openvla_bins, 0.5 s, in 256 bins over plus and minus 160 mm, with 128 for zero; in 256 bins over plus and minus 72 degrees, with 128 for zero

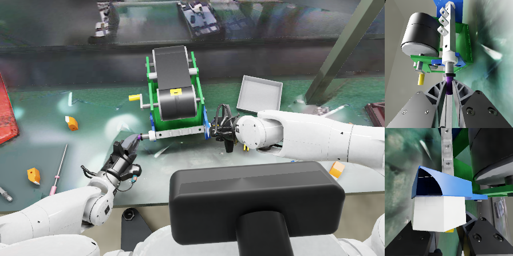R 78 -2 914, -45 -4 89, -10 -99 -10, 16. L -186 32 891, 37 -71 60, 5 66 75, 16. Camera 872, 0 -50 -87

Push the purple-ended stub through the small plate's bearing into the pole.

128 128 128 128 128 128 0 128 128 128 127 124 126 0
